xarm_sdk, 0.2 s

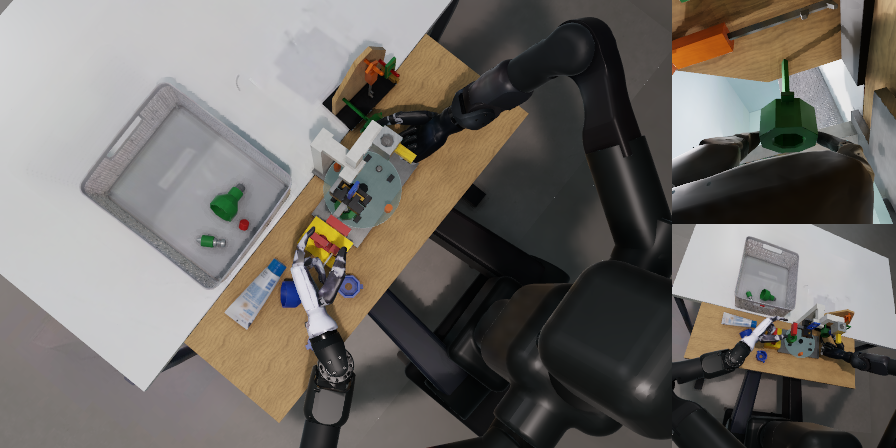R 478 -176 87, 92 38 1, -11 28 -95, 45, tips -30 90 162, -35 152 177, -32 94 110, -52 98 108, -68 101 103. L 416 78 194, 0 -100 9, 100 0 0, 56, tips -7 103 161, -6 180 165, 9 105 109, 27 109 111, 48 115 108. Camera 356 140 1351, 6 -8 -99, -81 -59 0
right.set_servo_cartesian([478.2, -175.9, 87.4, -89.5, 17.7, -67.5])
right.set_gripper_position(627)
right.move_thumb(-30.4, 90.0, 162.0)
right.move_index(-34.8, 152.3, 176.5)
right.move_middle(-31.9, 93.9, 110.4)
right.move_ring(-51.7, 97.7, 107.6)
right.move_little(-67.6, 101.1, 103.0)
left.set_servo_cartesian([416.1, 78.1, 194.0, -1.8, 85.0, -91.9])
left.set_gripper_position(768)
left.move_thumb(-6.9, 102.9, 161.2)
left.move_index(-6.4, 179.8, 165.4)
left.move_middle(9.1, 105.5, 109.0)
left.move_ring(27.3, 109.5, 110.8)
left.move_little(47.8, 115.2, 108.1)

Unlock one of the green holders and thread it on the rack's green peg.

right.set_servo_cartesian([491.6, -176.9, 85.3, -89.8, 17.8, -67.6])
right.set_gripper_position(0)
right.move_thumb(-30.4, 89.8, 162.0)
right.move_index(-34.8, 152.2, 176.5)
left.set_servo_cartesian([416.1, 78.1, 194.0, -1.1, 85.0, -91.1])
left.set_gripper_position(841)
left.move_thumb(-6.9, 103.6, 161.1)
left.move_index(-6.4, 179.4, 165.5)
left.move_little(47.8, 115.2, 108.0)
